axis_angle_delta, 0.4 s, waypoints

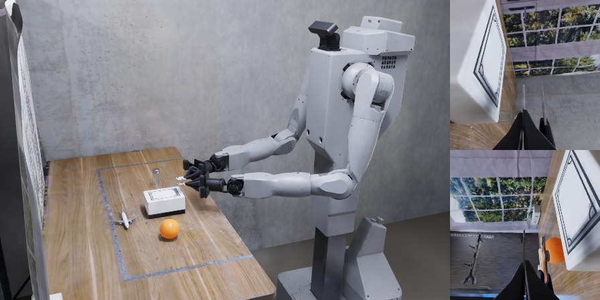R 735 -38 144, 85 52 -3, 0 -6 -100, 1. L 734 -15 124, 89 -46 -3, 0 -6 100, 1. Base. Camera 1099 1688 914, -28 -90 -34, -95 30 0

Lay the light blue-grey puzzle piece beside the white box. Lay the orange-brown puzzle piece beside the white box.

right position: -0.1 -2.5 -0.1; rotation: -1.00 -0.01 -0.03 8.3; gripper: 0.0
left position: 0.0 2.8 0.1; rotation: 0.99 0.07 0.10 8.4; gripper: 0.0
base: 0.0 0.0 0.0
